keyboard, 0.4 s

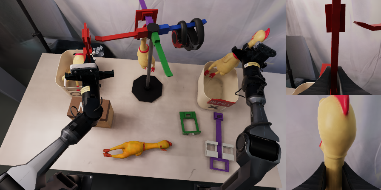R 487 574 528, 28 16 95, 91 28 -32, 17. L -186 504 394, -18 1 98, 98 13 18, 8. Camera 902, 2 90 44, 100 -2 0

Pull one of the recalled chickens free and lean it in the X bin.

R> f20 k1 q1 x17 L> x8
